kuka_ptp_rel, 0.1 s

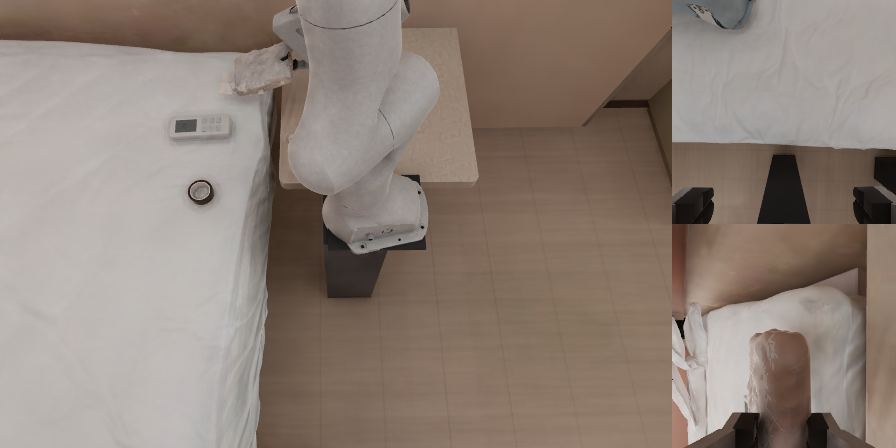R joints -46 13 -40 -156 86 117 -28, 141 -654 155, 82 2 -57, -57 1 -82, 25. L joints 0 -39 1 -160 0 119 44, 320 331 361, -2 0 -100, 3 -100 0, 78. Camera 47 38 936, -1 -36 -93, -100 1 0

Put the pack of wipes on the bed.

R: PTP_REL {A1 1.72, A2 -0.11, A3 1.66, A4 0.65, A5 1.62, A6 2.43, A7 1.51}
R: GRIP(14.5)
